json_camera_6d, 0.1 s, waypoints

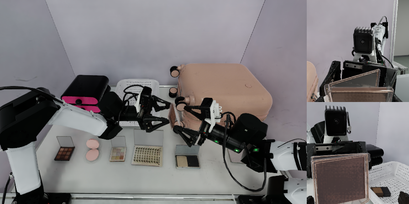R 99 54 526, -87 -39 29, 49 -62 61, 89. L 47 36 514, 94 -3 -34, -24 65 -72, 68. Camera 682, 0 -75 -67
{"right": {"position": [0.099, 0.054, 0.526], "rotation": [0.062, -0.677, -0.733, 0.486, -0.621, 0.615], "gripper": 0.089}, "left": {"position": [0.047, 0.036, 0.514], "rotation": [-0.243, -0.759, -0.604, -0.236, 0.651, -0.722], "gripper": 0.068}}

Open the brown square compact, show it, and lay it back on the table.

{"right": {"position": [0.099, 0.054, 0.526], "rotation": [0.072, -0.677, -0.733, 0.477, -0.622, 0.621], "gripper": 0.089}, "left": {"position": [0.047, 0.037, 0.515], "rotation": [-0.234, -0.762, -0.604, -0.235, 0.648, -0.725], "gripper": 0.054}}
